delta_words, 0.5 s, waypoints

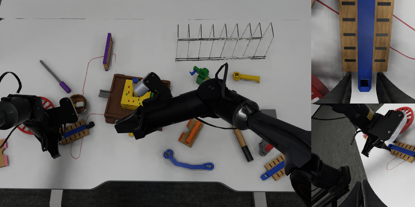R -82 646 239, -90 43 -11, 24 67 70, 0. L -300 834 271, -1 100 -1, 43 0 -90, 28. Camera 853, -1 91 42, 100 1 0

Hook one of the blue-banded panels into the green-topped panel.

R up 1 near 1 tipaway 0 L down 5 near 3 tipaway 1 close 1
